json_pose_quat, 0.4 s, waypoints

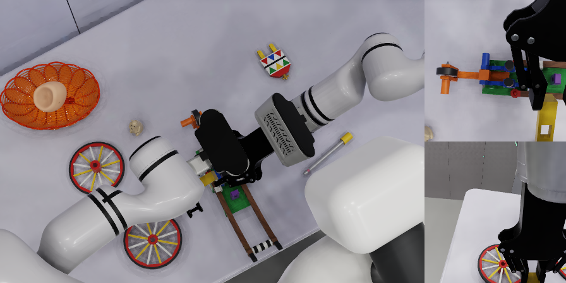R 274 52 161, 13 73 -67, 99 -3 16, 25. L 281 109 128, 13 -13 -98, -99 4 -14, 15. Camera 14 224 1205, 28 -17 -94, -53 -85 0
{"right": {"position": [0.274, 0.052, 0.161], "rotation": [0.227, -0.634, -0.658, -0.338], "gripper": 0.025}, "left": {"position": [0.281, 0.109, 0.128], "rotation": [0.003, -0.686, 0.722, -0.094], "gripper": 0.015}}

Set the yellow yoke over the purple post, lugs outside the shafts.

{"right": {"position": [0.277, 0.070, 0.147], "rotation": [0.228, -0.634, -0.658, -0.337], "gripper": 0.026}, "left": {"rotation": [0.004, -0.685, 0.723, -0.093], "gripper": 0.000}}
